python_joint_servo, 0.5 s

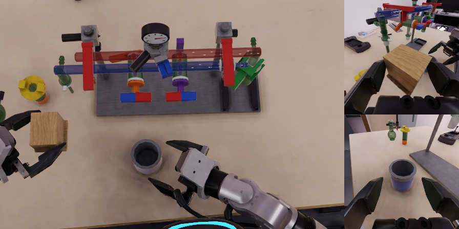R joints -21 -34 34 -32 31 36 9, 243 36 61, 46 82 -35, 87 -49 -1, 73. L joints -7 71 15 6 -56 13 -63, 289 226 169, 57 -78 -27, -80 -60 1, 71. Camera 82 29 927, 28 -2 -96, -6 -100 0
right.servo_j([-0.370, -0.594, 0.602, -0.558, 0.547, 0.623, 0.152])
right.gripper.move(0.073)
left.servo_j([-0.128, 1.248, 0.268, 0.098, -0.983, 0.232, -1.097])
left.gripper.move(0.071)

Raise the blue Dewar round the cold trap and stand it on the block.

right.servo_j([-0.407, -0.523, 0.660, -0.425, 0.483, 0.550, 0.165])
right.gripper.move(0.074)
left.servo_j([-0.128, 1.249, 0.268, 0.101, -0.983, 0.233, -1.097])
left.gripper.move(0.029)
